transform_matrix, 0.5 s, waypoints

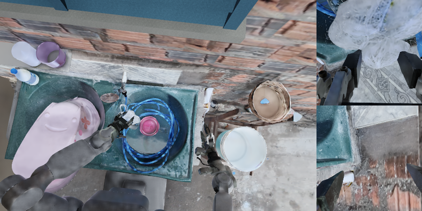R 483 -393 255, 86 29 -41, 42 3 91, 88. L 517 22 167, 54 -30 -79, 50 87 2, 45. Camera 418 -153 1349, 14 1 -99, 12 -99 0
right matrix: -0.277 0.422 0.863 0.483 0.956 0.031 0.292 -0.393 0.096 0.906 -0.412 0.255; gripper: 0.088
left matrix: -0.679 0.496 0.540 0.517 0.400 0.868 -0.295 0.022 -0.615 0.016 -0.788 0.167; gripper: 0.045

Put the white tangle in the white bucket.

right matrix: -0.488 0.289 0.824 0.455 0.871 0.095 0.482 -0.328 0.061 0.953 -0.297 0.216
left matrix: -0.659 0.520 0.543 0.511 0.402 0.854 -0.330 -0.057 -0.636 0.001 -0.772 0.167; gripper: 0.000
